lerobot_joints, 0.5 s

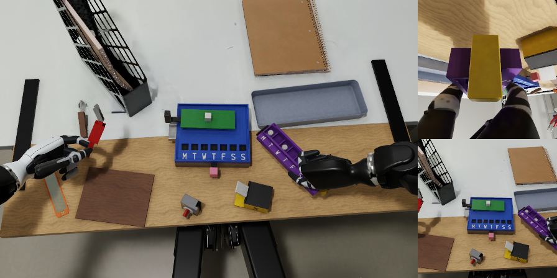R joints -84 -55 115 -5 -95 6 -27, 432 -147 84, 54 48 -69, -66 75 1, 50, tips 10 35 210, 15 98 204, -3 54 137, -25 64 135, -47 75 135. L joints -45 71 -67 11 -69 0 -14, 456 297 130, 27 -96 7, 75 17 -63, 8, tips 9 63 194, 17 125 183, 25 88 133, 47 95 126, 69 106 120. Camera 119 51 891, 42 0 -91, -1 -100 0
{"right_j1.pos": -83.7, "right_j2.pos": -55.2, "right_j3.pos": 114.7, "right_j4.pos": -4.6, "right_j5.pos": -94.7, "right_j6.pos": 6.2, "right_j7.pos": -27.3, "right_grip.pos": 52, "right_thumb_x.pos": 10.2, "right_thumb_y.pos": 34.8, "right_thumb_z.pos": 210.4, "right_index_x.pos": 15.2, "right_index_y.pos": 98.3, "right_index_z.pos": 203.6, "right_middle_x.pos": -2.6, "right_middle_y.pos": 54.5, "right_middle_z.pos": 137.4, "right_ring_x.pos": -25.4, "right_ring_y.pos": 63.6, "right_ring_z.pos": 135.4, "right_little_x.pos": -47.4, "right_little_y.pos": 74.8, "right_little_z.pos": 135.2, "left_j1.pos": -45.0, "left_j2.pos": 70.9, "left_j3.pos": -66.5, "left_j4.pos": 10.6, "left_j5.pos": -69.4, "left_j6.pos": 0.1, "left_j7.pos": -14.0, "left_grip.pos": 8, "left_thumb_x.pos": 9.1, "left_thumb_y.pos": 63.4, "left_thumb_z.pos": 194.2, "left_index_x.pos": 16.8, "left_index_y.pos": 124.7, "left_index_z.pos": 183.1, "left_middle_x.pos": 25.2, "left_middle_y.pos": 88.3, "left_middle_z.pos": 133.3, "left_ring_x.pos": 47.0, "left_ring_y.pos": 95.1, "left_ring_z.pos": 125.7, "left_little_x.pos": 68.8, "left_little_y.pos": 106.4, "left_little_z.pos": 120.1}

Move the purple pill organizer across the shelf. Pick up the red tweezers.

{"right_j1.pos": -76.7, "right_j2.pos": -61.7, "right_j3.pos": 113.2, "right_j4.pos": 3.7, "right_j5.pos": -98.8, "right_j6.pos": 10.4, "right_j7.pos": -36.5, "right_grip.pos": 1, "right_thumb_x.pos": 10.3, "right_thumb_y.pos": 34.4, "right_thumb_z.pos": 210.4, "right_index_x.pos": 15.2, "right_index_y.pos": 98.4, "right_index_z.pos": 203.6, "right_middle_x.pos": -2.6, "right_middle_y.pos": 54.5, "right_middle_z.pos": 137.4, "right_ring_x.pos": -25.4, "right_ring_y.pos": 63.6, "right_ring_z.pos": 135.4, "right_little_x.pos": -47.4, "right_little_y.pos": 74.8, "right_little_z.pos": 135.2, "left_j1.pos": -43.2, "left_j2.pos": 68.3, "left_j3.pos": -64.6, "left_j4.pos": 5.6, "left_j5.pos": -79.9, "left_j6.pos": 3.4, "left_j7.pos": -9.6, "left_grip.pos": 0, "left_thumb_x.pos": 9.0, "left_thumb_y.pos": 62.6, "left_thumb_z.pos": 194.0, "left_index_x.pos": 16.8, "left_index_y.pos": 124.9, "left_index_z.pos": 183.2, "left_middle_x.pos": 25.2, "left_middle_y.pos": 88.3, "left_middle_z.pos": 133.3, "left_ring_x.pos": 47.0, "left_ring_y.pos": 95.1, "left_ring_z.pos": 125.7, "left_little_x.pos": 68.8, "left_little_y.pos": 106.4, "left_little_z.pos": 120.1}
